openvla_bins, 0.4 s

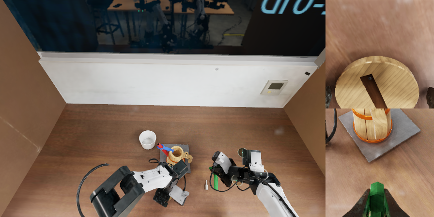R 234 282 753, -58 15 80, 61 -58 54, 12. L 17 414 803, -1 66 75, -47 65 -59, 92. Camera 889, 1 -66 -75

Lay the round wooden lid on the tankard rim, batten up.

128 128 128 128 128 128 0 128 128 128 128 128 128 89
